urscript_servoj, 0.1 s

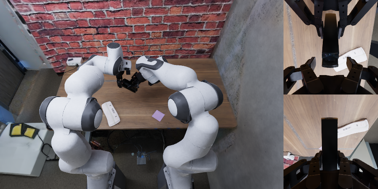R joints -7 14 27 -121 55 135 23, 545 54 236, 1 71 -71, -100 1 0, 31. L joints -4 4 -10 -119 1 123 31, 544 119 268, 0 0 -100, -100 -1 0, 67. Camera -170 -22 1188, 55 0 -84, -3 -100 -1
servoj([-0.1265, 0.2478, 0.4762, -2.1098, 0.9680, 2.3574, 0.4047]) # right
rq_move(163) # right
servoj([-0.0624, 0.0763, -0.1752, -2.0738, 0.0152, 2.1434, 0.5326]) # left
rq_move(54) # left

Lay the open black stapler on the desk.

rq_move(255) # right
servoj([-0.0653, 0.0926, -0.1752, -2.0787, 0.0190, 2.1644, 0.5366]) # left
rq_move(174) # left
